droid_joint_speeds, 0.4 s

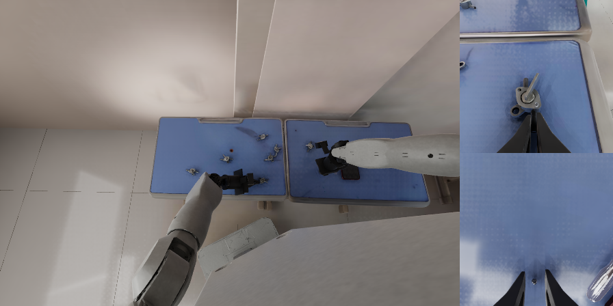R joints -6 -63 65 81 -101 -29 -26, 244 -456 16, -5 0 -100, -20 -98 1, 18. L joints 19 3 -61 -34 -8 -36 48, 325 -170 6, -30 -84 -45, -92 38 -9, 5. Torso joints -47. Base. Head -26 70. Camera 180 29 975, 31 -15 -94, -43 -90 0

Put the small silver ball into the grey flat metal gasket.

[0.00, 0.01, 0.01, -0.02, 0.02, -0.02, 0.02, 0.81, 0.00, 0.00, 0.00, 0.00, 0.00, 0.00, 0.00, 0.97, 0.000, 0.000, 0.000, 0.000, 0.00, 0.00]
